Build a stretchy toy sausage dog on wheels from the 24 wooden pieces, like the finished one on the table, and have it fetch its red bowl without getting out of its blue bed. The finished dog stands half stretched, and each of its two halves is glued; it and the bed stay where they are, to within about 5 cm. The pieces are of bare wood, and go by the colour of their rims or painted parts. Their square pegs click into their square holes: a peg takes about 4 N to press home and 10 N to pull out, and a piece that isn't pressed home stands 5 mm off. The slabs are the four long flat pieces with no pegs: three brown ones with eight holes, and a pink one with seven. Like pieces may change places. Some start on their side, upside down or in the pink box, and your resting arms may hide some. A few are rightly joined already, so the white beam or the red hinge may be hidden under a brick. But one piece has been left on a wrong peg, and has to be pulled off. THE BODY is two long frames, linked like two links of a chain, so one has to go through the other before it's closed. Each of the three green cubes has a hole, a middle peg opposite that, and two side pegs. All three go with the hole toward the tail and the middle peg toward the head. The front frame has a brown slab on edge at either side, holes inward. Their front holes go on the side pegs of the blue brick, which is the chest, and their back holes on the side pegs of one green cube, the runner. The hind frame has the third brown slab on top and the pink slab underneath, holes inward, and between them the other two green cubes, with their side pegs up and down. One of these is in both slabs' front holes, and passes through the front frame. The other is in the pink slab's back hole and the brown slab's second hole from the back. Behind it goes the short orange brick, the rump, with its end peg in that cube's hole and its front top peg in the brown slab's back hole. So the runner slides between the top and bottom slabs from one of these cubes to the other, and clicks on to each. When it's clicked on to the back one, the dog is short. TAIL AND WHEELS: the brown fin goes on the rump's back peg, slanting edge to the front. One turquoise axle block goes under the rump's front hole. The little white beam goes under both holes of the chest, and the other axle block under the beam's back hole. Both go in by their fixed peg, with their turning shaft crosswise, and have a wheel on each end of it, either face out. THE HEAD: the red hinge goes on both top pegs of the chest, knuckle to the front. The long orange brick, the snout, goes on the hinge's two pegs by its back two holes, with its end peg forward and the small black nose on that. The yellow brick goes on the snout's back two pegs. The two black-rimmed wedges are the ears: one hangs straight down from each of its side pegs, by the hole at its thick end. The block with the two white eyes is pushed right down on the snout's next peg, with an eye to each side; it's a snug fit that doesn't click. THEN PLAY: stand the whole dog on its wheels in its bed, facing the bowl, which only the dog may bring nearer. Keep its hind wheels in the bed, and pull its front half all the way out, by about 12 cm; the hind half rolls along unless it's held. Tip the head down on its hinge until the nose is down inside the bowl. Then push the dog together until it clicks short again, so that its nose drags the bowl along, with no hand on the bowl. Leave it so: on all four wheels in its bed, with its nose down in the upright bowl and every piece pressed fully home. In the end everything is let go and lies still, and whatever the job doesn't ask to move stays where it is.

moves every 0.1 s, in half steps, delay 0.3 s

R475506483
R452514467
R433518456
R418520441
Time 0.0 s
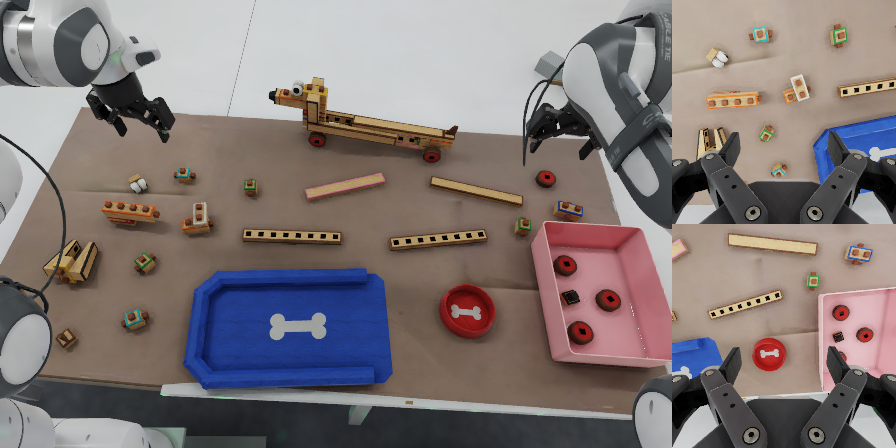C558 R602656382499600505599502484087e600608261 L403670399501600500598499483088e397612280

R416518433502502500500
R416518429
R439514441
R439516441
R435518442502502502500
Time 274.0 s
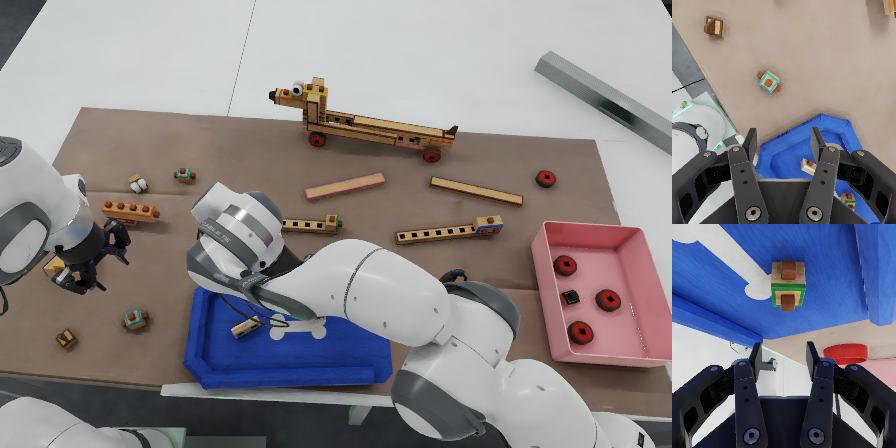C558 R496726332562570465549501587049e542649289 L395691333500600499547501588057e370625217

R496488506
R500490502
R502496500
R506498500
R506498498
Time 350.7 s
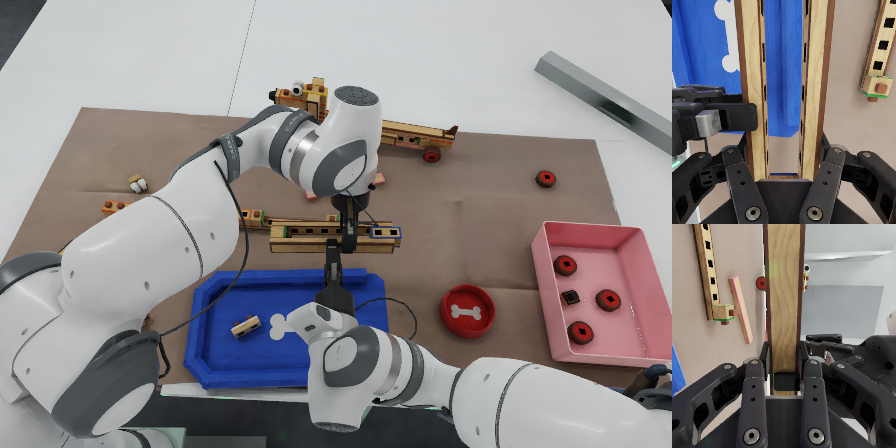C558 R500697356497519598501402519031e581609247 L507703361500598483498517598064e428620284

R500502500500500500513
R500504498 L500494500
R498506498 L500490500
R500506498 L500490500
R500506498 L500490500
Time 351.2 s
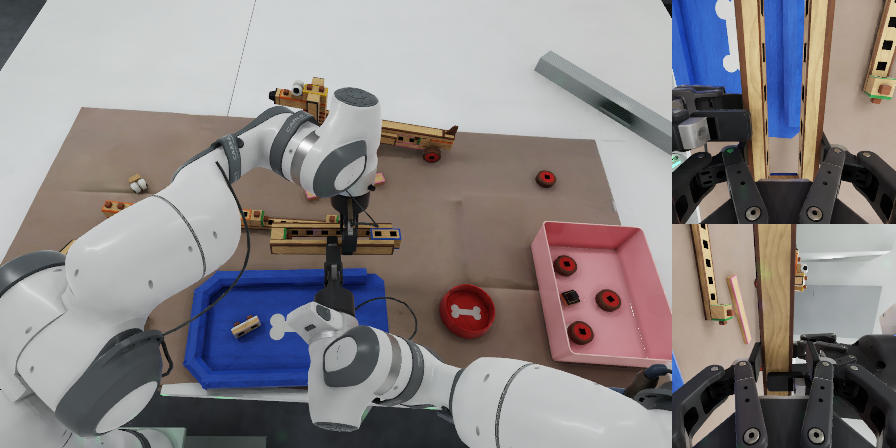C558 R500697357497518598500402518049e581609247 L507704361500598481497519598064e428620284

R500506498 L498492500
R498506498 L498494498
R500506498 L496496498
R500500474 L496498496
R499498456 L496500496
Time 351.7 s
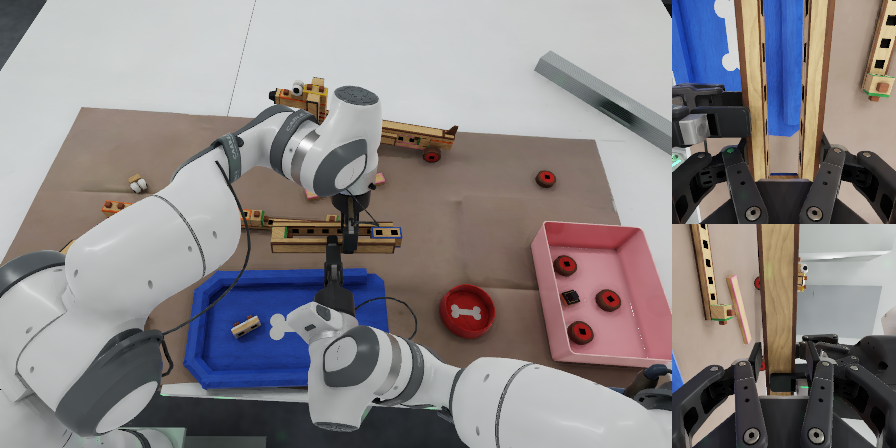C558 R500697357497518598500402518049e581609247 L507703361500598482498518598064e428620284

R503494442 L496500496
R509492449 L496502496
R517484451 L496504496
R522480457 L496504496
R522480459 L496502498
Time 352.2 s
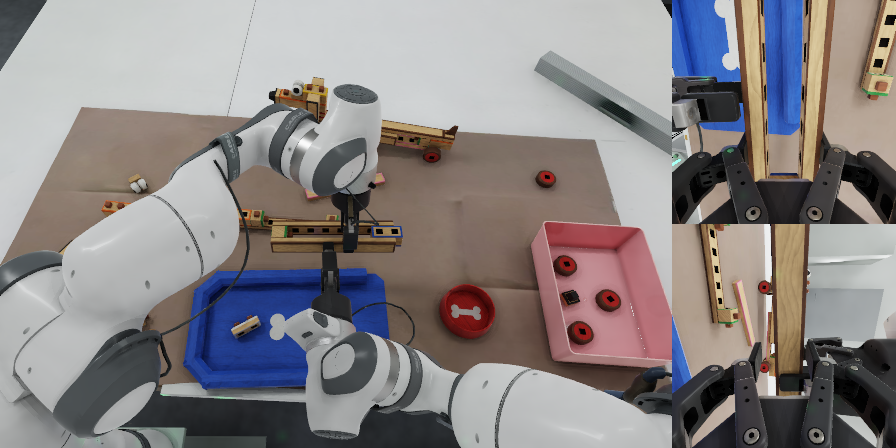C558 R498698354495519598500402519049e581609247 L507702361501598482498518598064e428620284

R522482461
R522482465
R522484467
R522486469
R520486471
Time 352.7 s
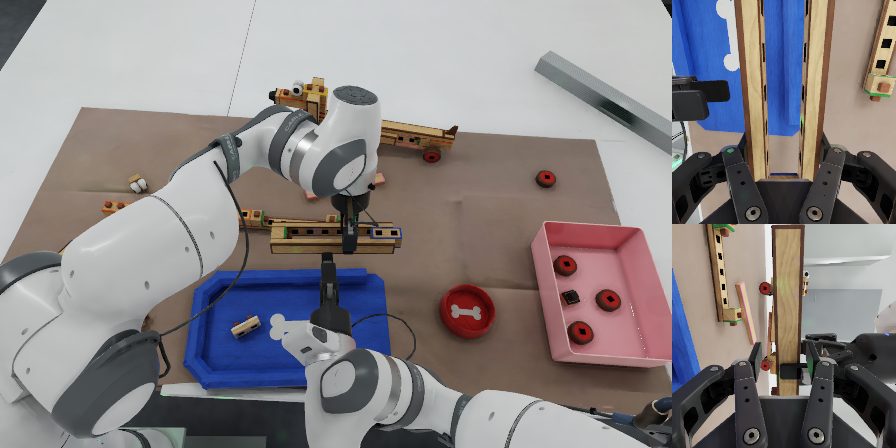C558 R497697347495519598501402519049e582609240 L507702360500598482498518598064e428620284

R521486477
R521486481
R521488487
R519490489
R520490491
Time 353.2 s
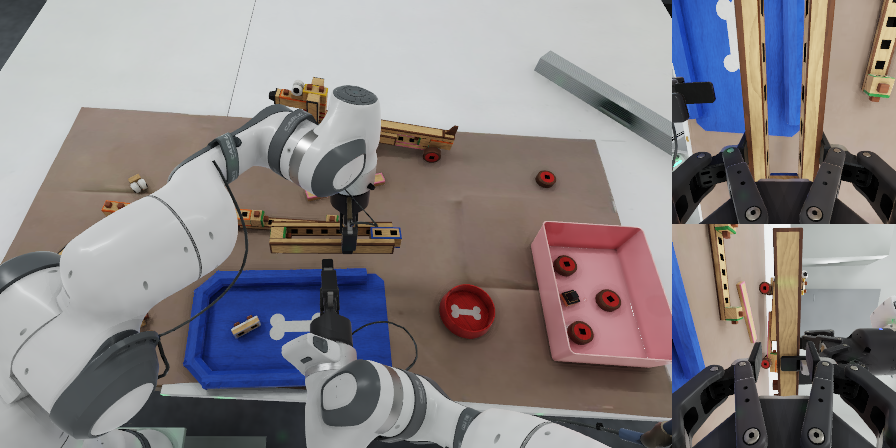C558 R498696343494518598501402519049e583610236 L506702360500598482498518598064e427620284

R520490491
R518488491
R512488491
R508492494
R504498498
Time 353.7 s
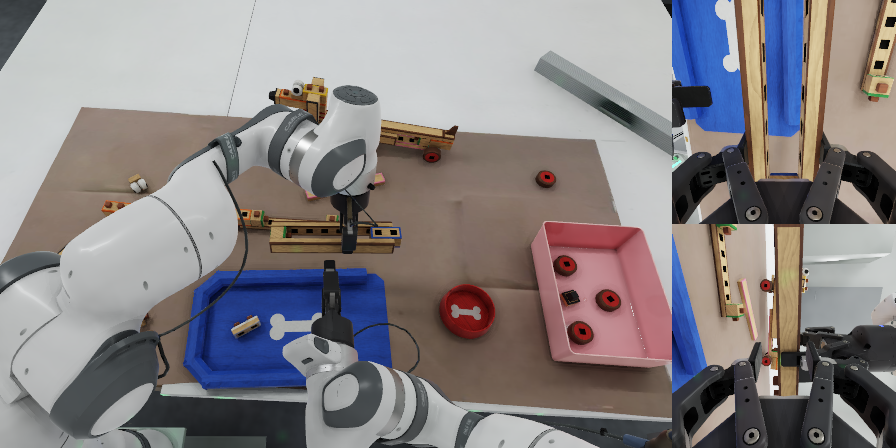C558 R499696343496519598501402520049e583610234 L507702361500598482498518598064e427620284

hold
R498506504
R496506504
R496506504
R496506502
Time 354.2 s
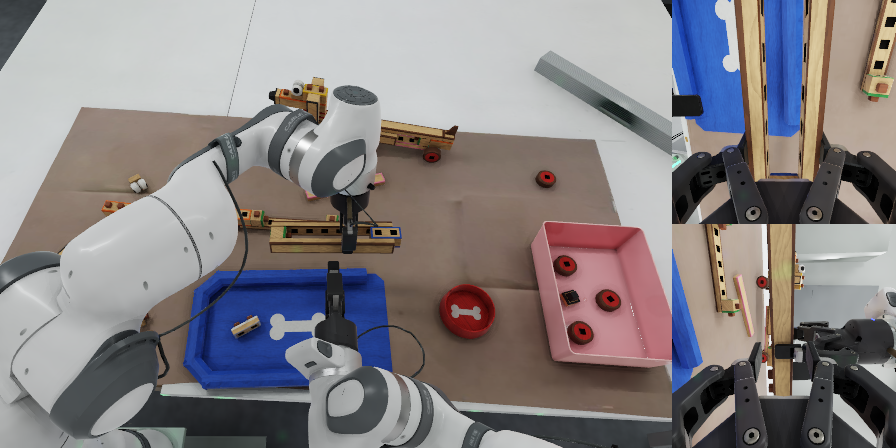C558 R501694341497518598500402518049e584611230 L507702361500598482498518598064e427620284

R495504486 L495518524506502502490
R496500468 L491534551514504501490
R498496460 L487542561516504503490
R498492466 L486552571518506503490
R503488480 L486556577520508503490
R508486492 L489558583520508503490
R510488497 L487560587520508503490
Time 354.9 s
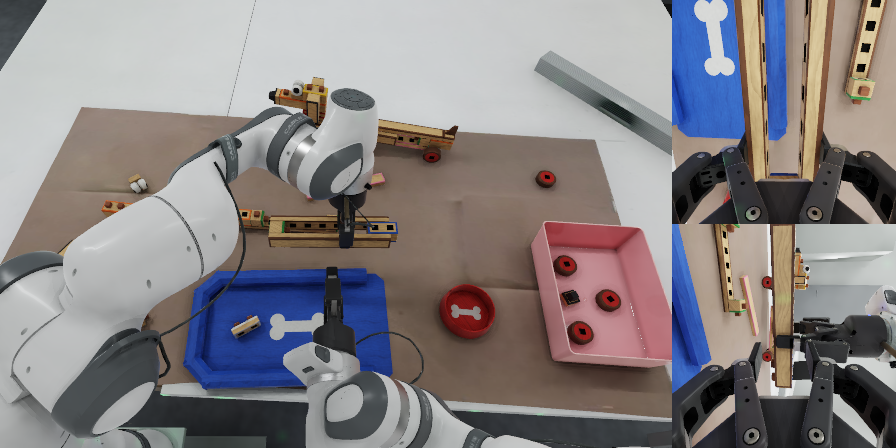C558 R500695339497520598501402520049e585611229 L505705365500599488498512599064e428620284

R510490497 L485562589522508505490
R508490498 L485560587520508505490
R506492496 L490546563514506503490
R504492496 L493544552512506501490
R504496496 L495540544512506501490
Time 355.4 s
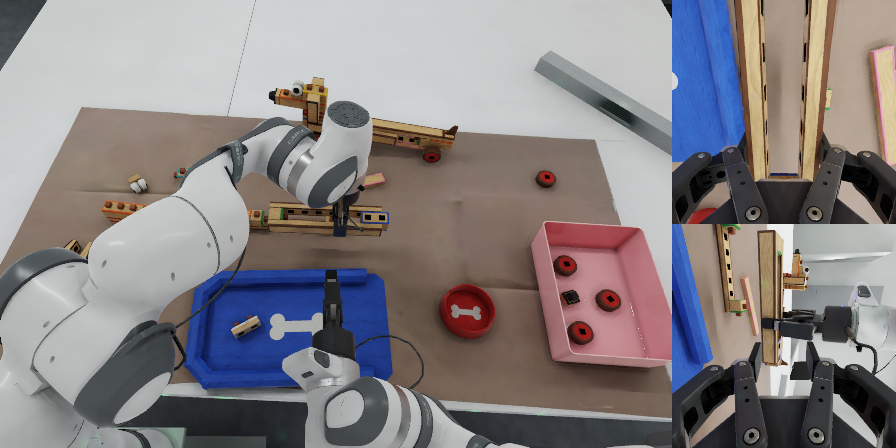C558 R500694337497520598501402520049e586611228 L502715381498600504501496600064e430622286

L492540541512506501490
L492538537510504501490
L492532531506504502490
L495528522
L497526518
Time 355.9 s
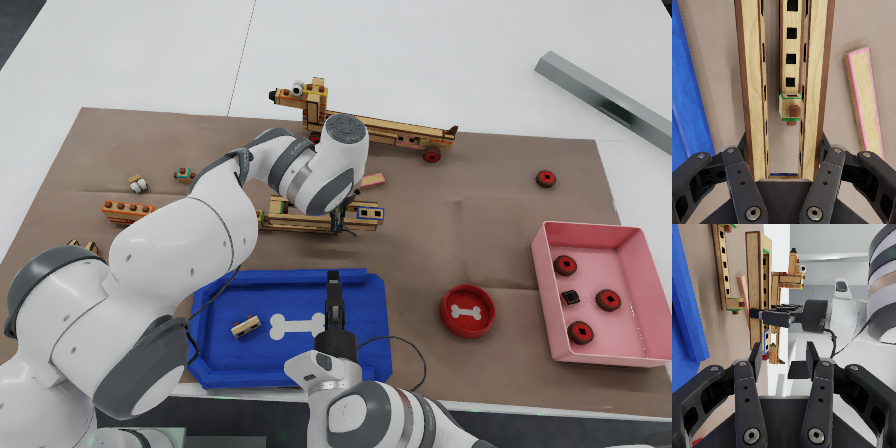C558 R501693336497518598500402518049e586611226 L501723389497599513504487599064e433624288

L497526516
L497528514
L497530514
L497528514
L499522514
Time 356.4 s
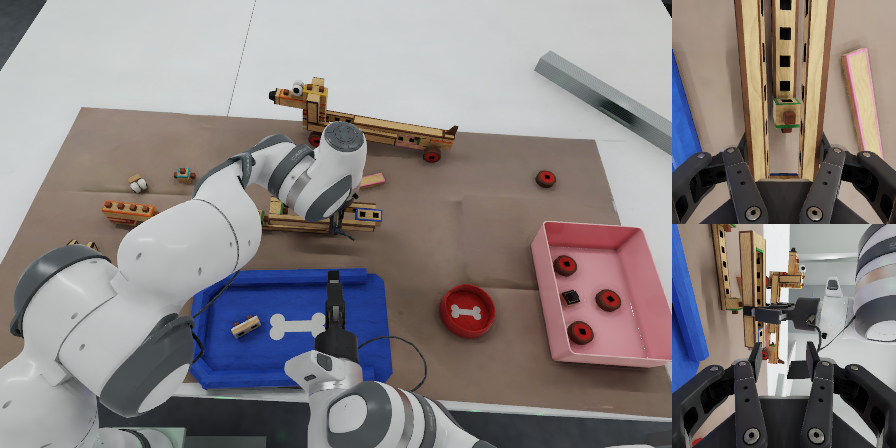C558 R501693336497518598500402518049e586611225 L500726391497599515504485599064e434625289

L499516514
L499510514
L499508512
L499508512
L501508512
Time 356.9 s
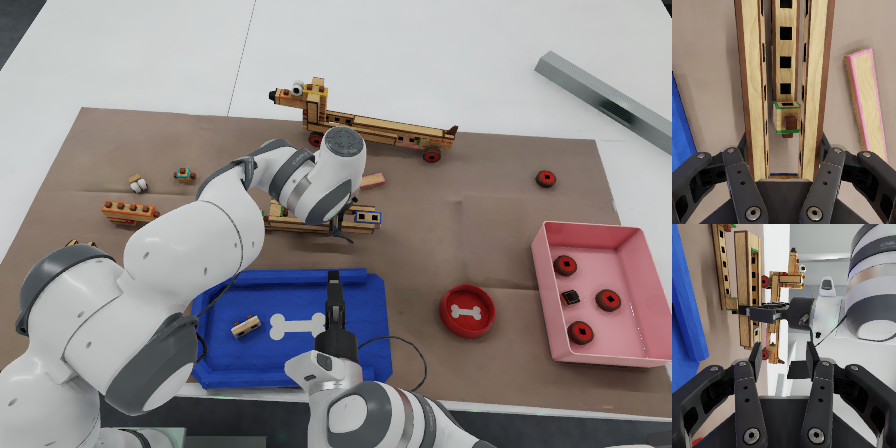C558 R501693336497518598500402518049e586611225 L500729391497599516505485599064e435626290

L504506508
L508504506
L510500503
L508498502
L504496502
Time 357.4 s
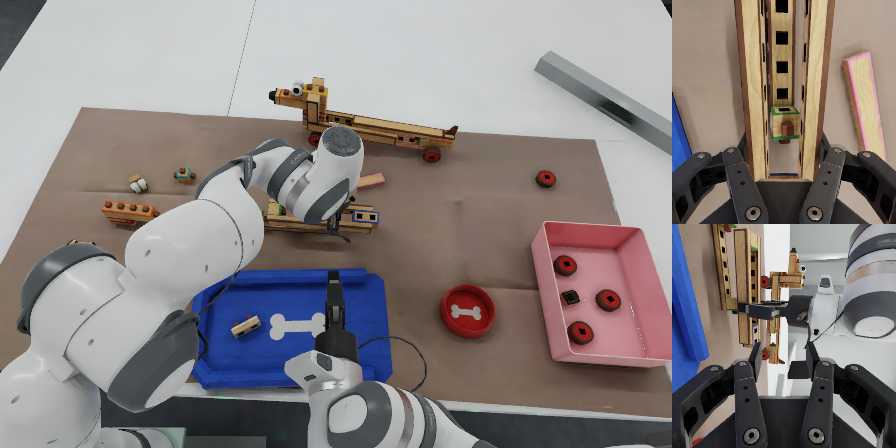C558 R501693336497518598500402519049e586611225 L499730392496599515505485599064e435626290

hold
hold
L498500496
L498500494
L500500494
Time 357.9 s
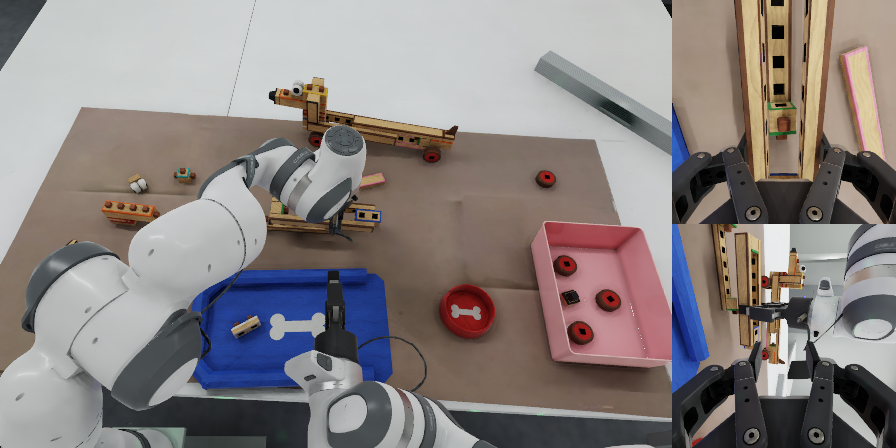C558 R501693336497518598500402519049e586611225 L500730393497599516506484599064e435627291

L500500496
hold
hold
hold
hold
hold
